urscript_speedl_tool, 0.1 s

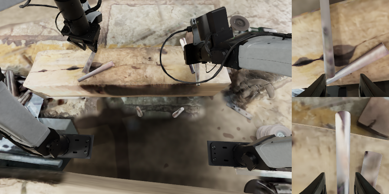R 161 482 312, -12 84 53, 98 0 22, 33. L -215 438 309, -8 99 -7, 97 7 -23, 38. Camera 533, -2 96 27, 100 2 0

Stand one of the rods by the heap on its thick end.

speedl(in_tool([0.001, 0.001, 0.048, 0.00, 0.02, 0.00]), a=5) # right
rq_move(170) # right
speedl(in_tool([0.037, -0.046, -0.005, -0.03, -0.20, 0.02]), a=5) # left
rq_move(158) # left
